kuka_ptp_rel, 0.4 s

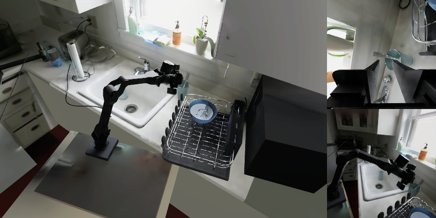R joints -37 115 96 -11 -5 67, 481 -343 209, 75 -45 -48, -56 -6 -82, 29. Camera -546 -543 1000, 67 20 -71, 29 -96 0

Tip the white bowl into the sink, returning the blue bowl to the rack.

PTP_REL {A1 -0.17, A2 -0.12, A3 2.88, A4 -5.79, A5 1.68, A6 -13.79}
GRIP(30.1)
